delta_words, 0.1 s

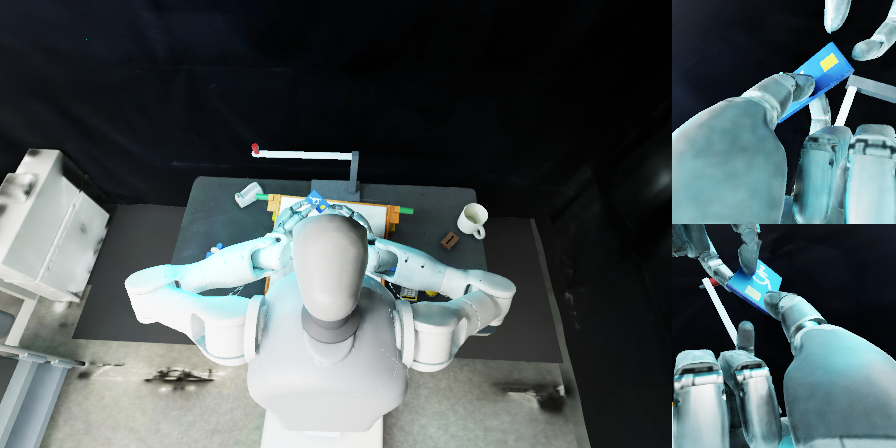R -11 1004 592, -89 -32 32, 1 -72 -69, 23, tips -46 -80 198, -43 -112 198, -24 -78 97, -3 -79 92, 16 -86 81. L -61 989 604, 87 -29 39, -10 68 73, 2, tips -38 92 188, -39 101 188, -24 80 99, -4 81 93, 14 86 82. Camera 1281, 1 88 47, 100 -1 0

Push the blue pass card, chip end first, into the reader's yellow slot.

R right 13 down 10 near 9 tipnear 9 ccw 2 tipleft 3 open 3t500499500i500500500m500500500 L close 2i500500500
